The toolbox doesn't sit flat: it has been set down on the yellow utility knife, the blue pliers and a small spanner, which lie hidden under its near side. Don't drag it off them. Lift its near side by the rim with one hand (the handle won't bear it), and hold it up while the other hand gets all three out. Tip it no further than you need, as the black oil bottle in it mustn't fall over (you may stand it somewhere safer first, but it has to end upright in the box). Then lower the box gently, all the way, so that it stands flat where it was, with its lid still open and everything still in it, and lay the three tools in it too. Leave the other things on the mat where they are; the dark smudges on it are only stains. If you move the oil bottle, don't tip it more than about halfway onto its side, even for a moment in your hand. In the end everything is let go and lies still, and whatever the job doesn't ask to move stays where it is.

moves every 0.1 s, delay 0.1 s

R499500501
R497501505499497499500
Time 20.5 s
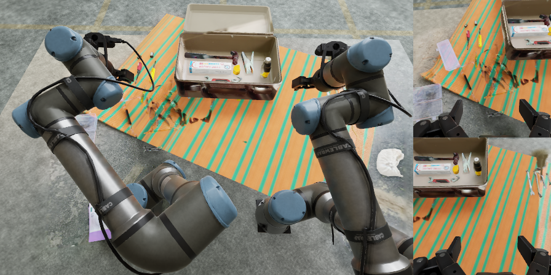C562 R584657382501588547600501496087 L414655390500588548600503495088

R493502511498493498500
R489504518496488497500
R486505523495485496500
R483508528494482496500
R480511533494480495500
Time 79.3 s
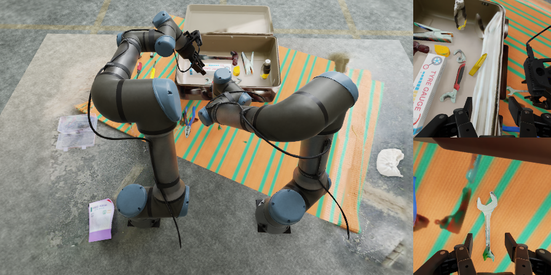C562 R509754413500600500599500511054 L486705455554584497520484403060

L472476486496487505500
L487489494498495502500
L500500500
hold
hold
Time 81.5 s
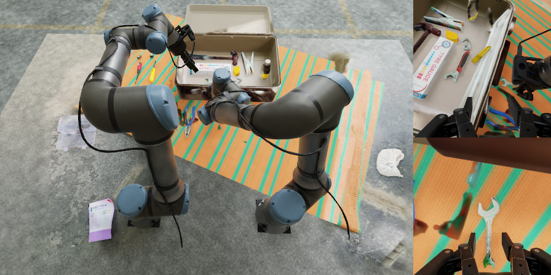C562 R508756416500600500599500513045 L479699451550587500531482407060

R500502502
R500502503
R500502503
R500502503
R500502503
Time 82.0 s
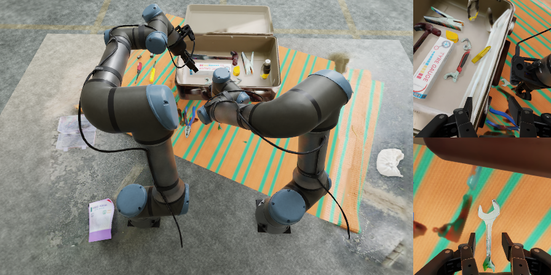C562 R508757416500600499599500513045 L479699451550587500531482407060

R500502502
R500502502
R500501502
R500502502
R500502502
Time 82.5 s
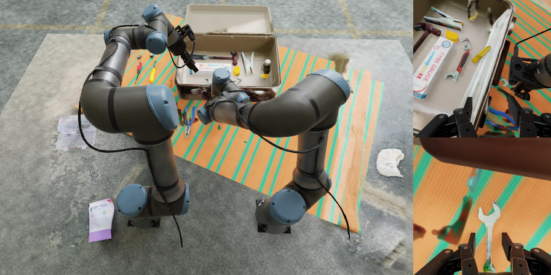C562 R508758417500600499599500513045 L479699451550587500531482407060

R501503501
R501503501
R501503501
R501503500
R501503500
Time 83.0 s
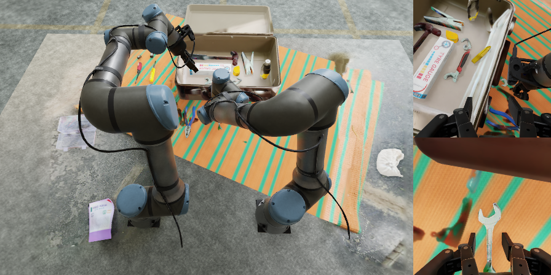C562 R508759417500600500599500513045 L479699451550587500531482407060

R501503500
R501503500
R501503500
R501504500
R501504500
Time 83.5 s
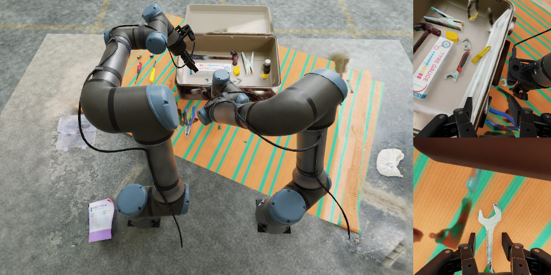C562 R508760417500600500599500513045 L479699451550587500531482407060

R500500500
R500500500
hold
hold
R500499500
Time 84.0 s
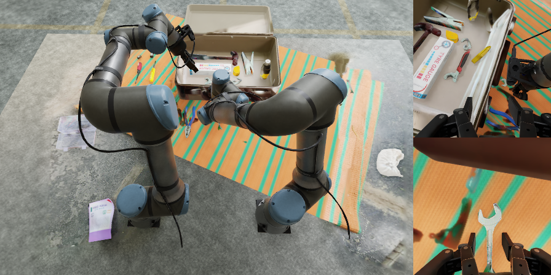C562 R508760417500600500599500513045 L479699451550587500531482407060

R500498500
R500498500500500500460
R500498500500500500460
R500498500500500500460
R500497499500500500468
R500498500500500500468
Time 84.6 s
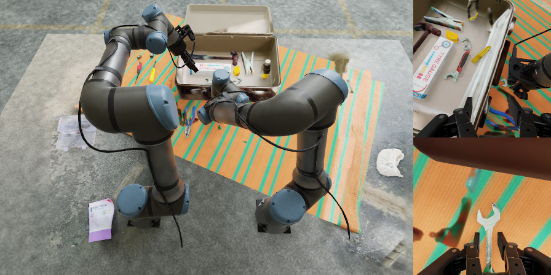C562 R508759417500600499599500513031 L479699451550587500531482407060

R500498500500500500468
R500498501
R499498501
hold
hold
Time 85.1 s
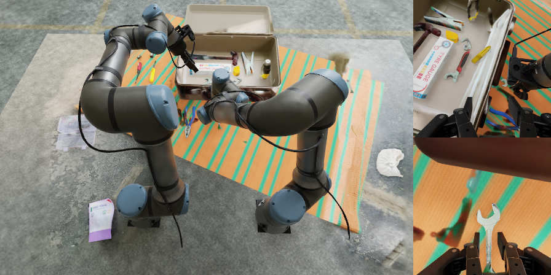C562 R508759417500600499599500513031 L479699451550587500531482407060

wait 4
R500479497
R500457495
R500440494
R501441495
R506443502
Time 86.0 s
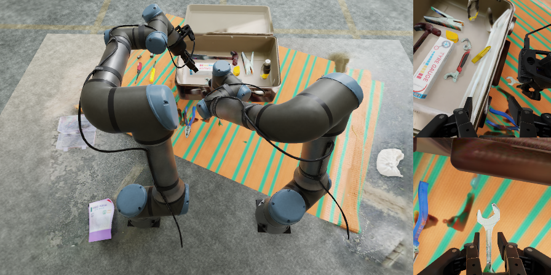C562 R509742415500600499599500513031 L479699451550587500531482407060

R511444509
R519451522
R524457530
R529465537
R530468538
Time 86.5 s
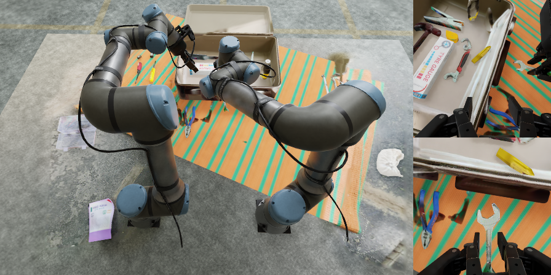C562 R517719425500600500599500513031 L479699451550587500531482407060

R531470539
R530470540
R530471540500499500490
R530471540
R531470540
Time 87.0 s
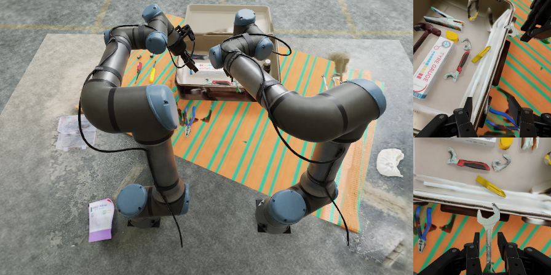C562 R531705442500600500599500514031 L479699451550587500531482407060

R531470540
R531470540
R530471540
R520482526
R509494511
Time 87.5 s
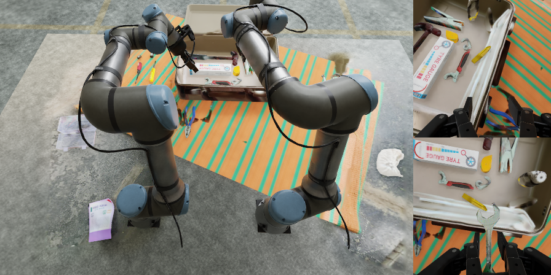C562 R544691459500600500599500514031 L479699451550587500531482407060

R501503499
R500502500
hold
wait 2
R501515506
R505550520
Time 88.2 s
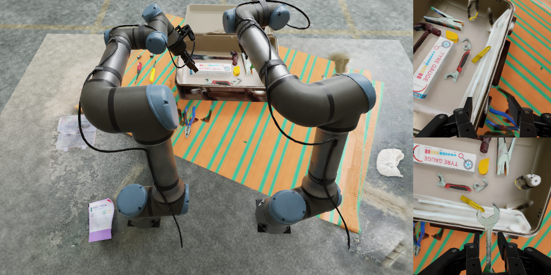C562 R544692460500600500599500514031 L479699451550587500531482407060

R513597534
R522632538
R528643529
R528628516
R521589506
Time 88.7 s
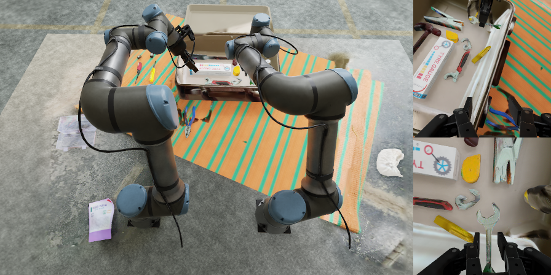C562 R554744473500600500599500514031 L479699451550587500531482407060

R510542501
R503512500
R501502499
R501502499
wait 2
L500502499500499500500
L500507495498497501500
L499514490496493503500
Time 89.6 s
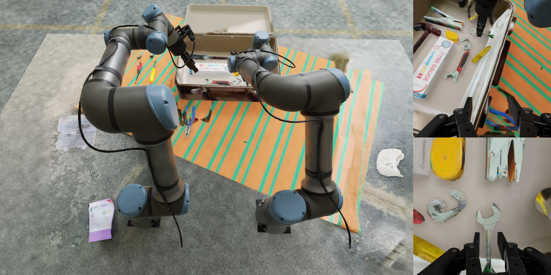C562 R556755473500600500599500514031 L479701451550587500532482407060

L499520485494490505500
L499526480493487507500
L499532476491485508500
L497536471491482509500
L496539468490479510500
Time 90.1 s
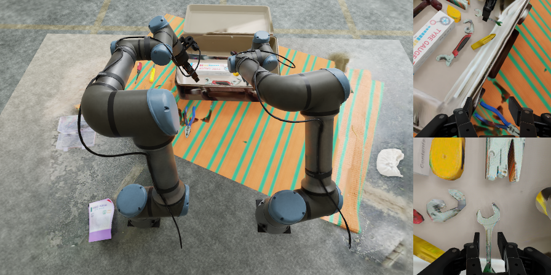C562 R556755473500600500599500514031 L479713442540592498552475418060

L495540464491478511500
L494541461491476511500
L493541458493476512500
L492540457493475512500
L491538457495475512500
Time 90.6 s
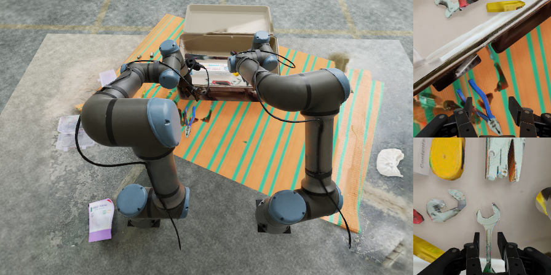C562 R556755473500600500599500514031 L476732424523597498582479447060

L489535458496475511500
L488532458497477511500
L488528461498479511500
L489524464499481510500
L490520469500483508500
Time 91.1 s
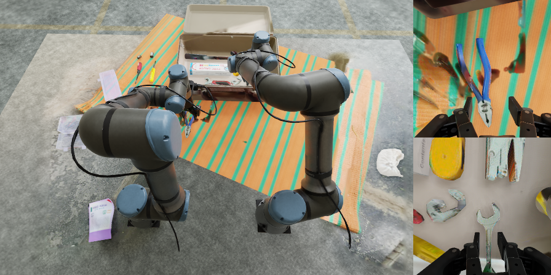C562 R556755473500600500599500514031 L470747405507600499598493480060

L492516474500486506500
L494511481501489505500
L496506488501494503500
L498502495501497501500
hold
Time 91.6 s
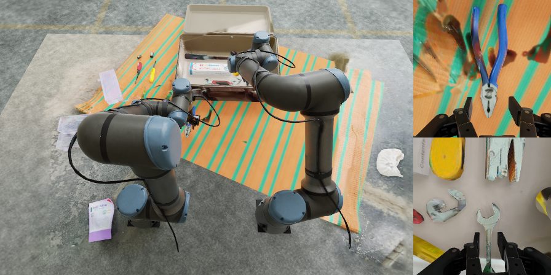C562 R556755473500600500599500514031 L468752397500600500600500495060

hold
hold
hold
R500502500 L499505502
R500504500 L500511503500501500500
R500505500 L500517504
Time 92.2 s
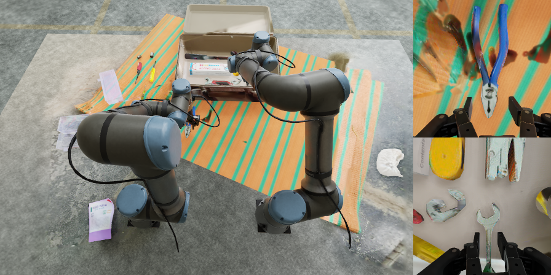C562 R556756473500600499599500514031 L467753398500600500600500496060

R500504500 L500515503
R500504500 L500511502
R500504501 L500507501
R500503501 L500504500
L500503499
